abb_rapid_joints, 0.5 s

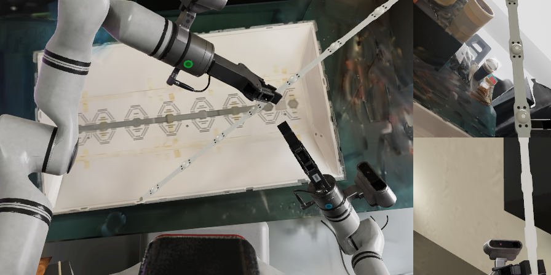R joints -10 115 -109 -45 -12 -102 95, 269 -150 293, 60 56 58, 64 11 -76, 35. L joints -72 -108 73 53 96 96 -167, 337 -117 316, -22 -82 -52, -73 -21 65, 14. Camera 158 -3 897, 17 0 -98, 0 -100 0
T_ROB_R: MoveAbsJ [-9.8,115.3,-109.3,-45.2,-11.6,-101.5,94.7], vmax, fine, tool0;
T_ROB_R: g_MoveTo 34.8;
T_ROB_L: MoveAbsJ [-71.5,-108.0,72.7,52.8,96.5,95.8,-167.0], vmax, fine, tool0;
T_ROB_L: g_MoveTo 13.8;

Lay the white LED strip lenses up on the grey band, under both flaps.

T_ROB_R: MoveAbsJ [-9.4,104.2,-108.5,-53.8,-3.5,-95.9,100.5], vmax, fine, tool0;
T_ROB_R: g_MoveTo 36.0;
T_ROB_L: MoveAbsJ [-67.6,-107.8,78.4,60.2,102.8,96.1,-164.2], vmax, fine, tool0;
T_ROB_L: g_MoveTo 0.0;
